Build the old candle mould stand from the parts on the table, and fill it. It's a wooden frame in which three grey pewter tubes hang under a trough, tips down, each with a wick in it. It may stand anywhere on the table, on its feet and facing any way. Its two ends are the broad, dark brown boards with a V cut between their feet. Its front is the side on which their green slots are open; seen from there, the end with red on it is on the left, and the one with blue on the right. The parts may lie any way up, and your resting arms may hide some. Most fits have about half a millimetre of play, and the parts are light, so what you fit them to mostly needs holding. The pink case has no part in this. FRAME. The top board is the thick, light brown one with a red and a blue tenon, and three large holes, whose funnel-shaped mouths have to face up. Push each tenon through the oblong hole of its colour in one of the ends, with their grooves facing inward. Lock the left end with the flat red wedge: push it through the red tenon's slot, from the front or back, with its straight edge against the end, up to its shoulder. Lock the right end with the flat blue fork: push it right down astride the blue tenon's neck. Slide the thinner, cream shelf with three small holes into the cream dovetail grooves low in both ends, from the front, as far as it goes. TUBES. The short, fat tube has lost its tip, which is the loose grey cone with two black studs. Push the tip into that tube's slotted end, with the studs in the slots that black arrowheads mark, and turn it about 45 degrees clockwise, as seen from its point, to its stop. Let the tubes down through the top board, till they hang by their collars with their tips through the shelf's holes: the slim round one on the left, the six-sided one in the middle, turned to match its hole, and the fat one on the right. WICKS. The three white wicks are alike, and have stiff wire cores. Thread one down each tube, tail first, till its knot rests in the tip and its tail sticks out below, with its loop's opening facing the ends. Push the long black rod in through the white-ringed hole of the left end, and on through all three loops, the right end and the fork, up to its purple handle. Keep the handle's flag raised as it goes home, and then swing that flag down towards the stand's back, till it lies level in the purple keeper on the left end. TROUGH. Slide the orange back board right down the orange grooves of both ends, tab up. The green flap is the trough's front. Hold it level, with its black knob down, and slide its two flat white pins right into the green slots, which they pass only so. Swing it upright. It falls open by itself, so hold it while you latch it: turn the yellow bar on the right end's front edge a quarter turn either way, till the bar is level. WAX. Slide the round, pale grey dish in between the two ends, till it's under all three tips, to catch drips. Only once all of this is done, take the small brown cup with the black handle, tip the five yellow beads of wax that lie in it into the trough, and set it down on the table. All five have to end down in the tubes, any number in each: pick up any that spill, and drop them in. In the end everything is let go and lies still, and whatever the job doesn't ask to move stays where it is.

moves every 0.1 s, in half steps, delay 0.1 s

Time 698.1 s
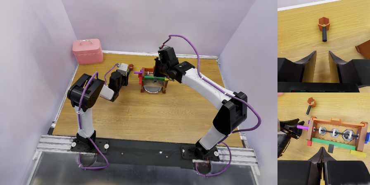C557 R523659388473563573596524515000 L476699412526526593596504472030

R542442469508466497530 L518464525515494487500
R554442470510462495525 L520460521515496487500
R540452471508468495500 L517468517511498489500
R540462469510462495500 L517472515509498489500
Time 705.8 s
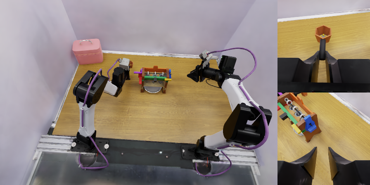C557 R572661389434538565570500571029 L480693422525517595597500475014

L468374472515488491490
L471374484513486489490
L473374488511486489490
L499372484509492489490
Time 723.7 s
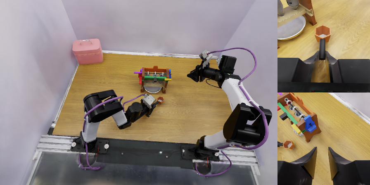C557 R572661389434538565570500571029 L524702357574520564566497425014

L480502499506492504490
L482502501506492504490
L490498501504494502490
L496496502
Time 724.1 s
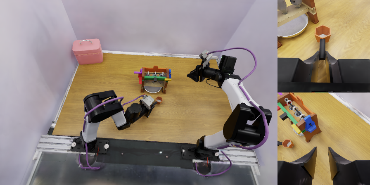C557 R572661389434538565570500571029 L522702357572520567568499427014

hold
hold
hold
hold
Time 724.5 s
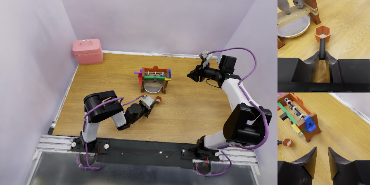C557 R572661389434538565570500571029 L521702357571519568569500428014

hold
L500504498
L500510500
L500512500
L500518500
L500524500
L500524500
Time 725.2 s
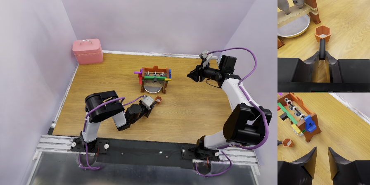C557 R572661389434538565570500571029 L521703357571519568569500428014

L500518500
L500508500
L500504500
L500504500
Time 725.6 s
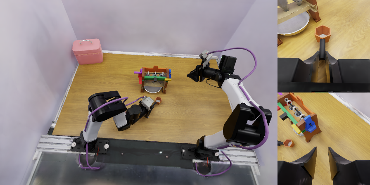C557 R572661389434538565570500571029 L521704357571519568569500428014

L500506500
L500506500
L500506500
L500506500
L500504500
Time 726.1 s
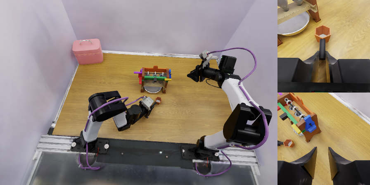C557 R572661389434538565570500571029 L521705357571519568569500428014

hold
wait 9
L500502498500502500519
L500502500500502500519
L500502500500502500517
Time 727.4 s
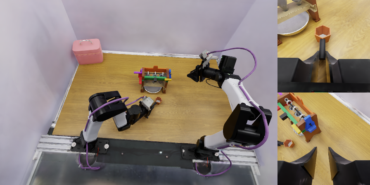C557 R572661389434538565570500571029 L522705357571519568569500427022

hold
hold
hold
hold
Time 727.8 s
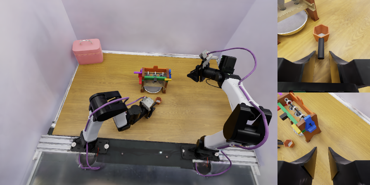C557 R572661389434538565570500571029 L522705356572519567568500427032

hold
hold
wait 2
L483488485
L468476468
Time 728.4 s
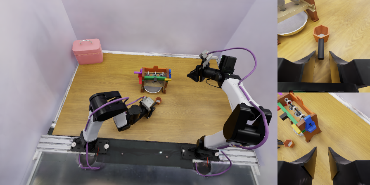C557 R572661389434538565570500571029 L522705356572519567568500426032

L448456450
L443428440
L488420473502498498500
L527432512498498506500
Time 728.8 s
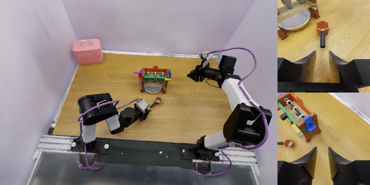C557 R572661389434538565570500571029 L514699350573517566567500426032

L566446551493496515500
L583454566490498523500
L578448572488500525540
L569440571488502527540
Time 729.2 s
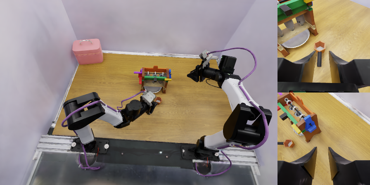C557 R572661389434538565570500571029 L525685357573515567568500427037

L555432566486506527533
L547426561486506529506
L532426558484508529500
L522430557482508531500
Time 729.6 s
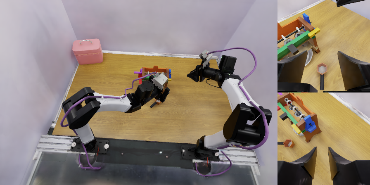C557 R572661389434538565570500571029 L536667370572519567568501427075

L508444558480510534500
L498458560476510534500
L490484561474510534500
L486502553474510530500
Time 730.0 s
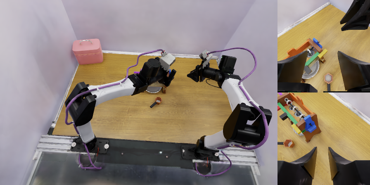C557 R572661389434538565570500571029 L539651382571526565567503426075

L485518541476510528500
L489526517480510524500
L491520511483510517500
L491510509487508513500
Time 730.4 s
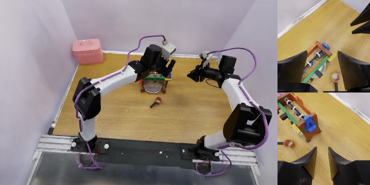C557 R572661389434538565570500571029 L538650392570537562566502424075

L489500515489508511500
L489496519491506509500
L491496515492506507500
L493500509492506507500
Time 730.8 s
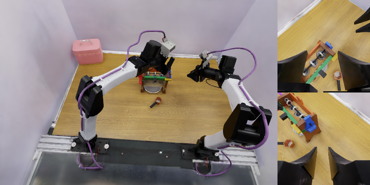C557 R572661389434538565570500571029 L536651395569543558564501423075

L492500507492506507500
L493496509492504507500
L493494509494504506500
L494496502494504504500
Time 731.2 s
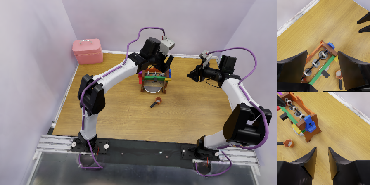C557 R572661389434538565570500571029 L536651398569545556563501422075

L496498496494504504500
L498500494496502504500
L500496494
L500496496
